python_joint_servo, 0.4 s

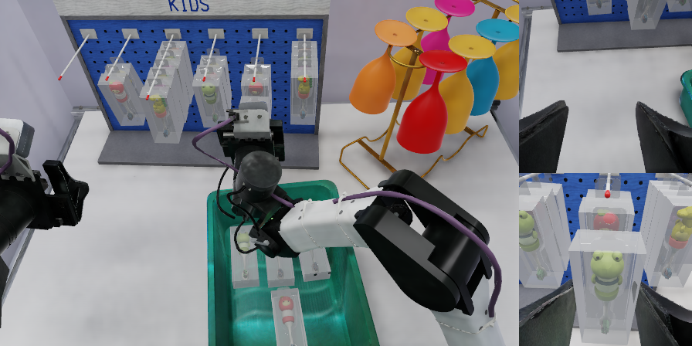R joints 52 123 75 66 52 -15, 443 39 228, 98 -2 20, -2 -100 2, 49. L joints 20 39 44 -22 24 6, 267 327 274, 96 -11 -26, -11 -99 1, 66. Camera -122 -4 751, 65 5 -76, 2 -100 -4
right.servo_j([0.900, 2.142, 1.301, 1.154, 0.900, -0.268])
right.gripper.move(0.049)
left.servo_j([0.344, 0.674, 0.773, -0.377, 0.421, 0.108])
left.gripper.move(0.066)

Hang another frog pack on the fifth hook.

right.servo_j([0.888, 2.144, 1.333, 1.171, 0.874, -0.279])
right.gripper.move(0.035)
